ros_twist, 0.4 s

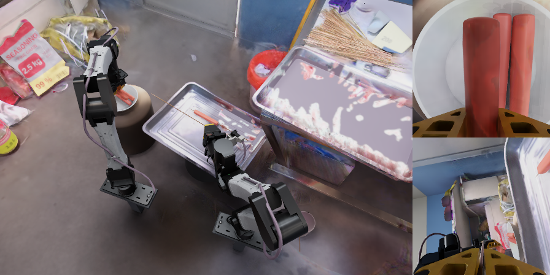R 258 2 399, 79 61 -10, -17 7 -98, 2. L 330 437 361, 6 18 -98, 95 -30 1, 17. Camera -292 -201 1208, 52 20 -83, 35 -94 0

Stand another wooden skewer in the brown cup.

right_twist: {linear: {x: 0.000, y: 0.000, z: 0.000}, angular: {x: 0.00, y: 0.00, z: 0.00}}
right_gripper: {position: 0.000}
left_twist: {linear: {x: -0.005, y: 0.010, z: -0.008}, angular: {x: 0.00, y: 0.01, z: 0.00}}
left_gripper: {position: 0.012}
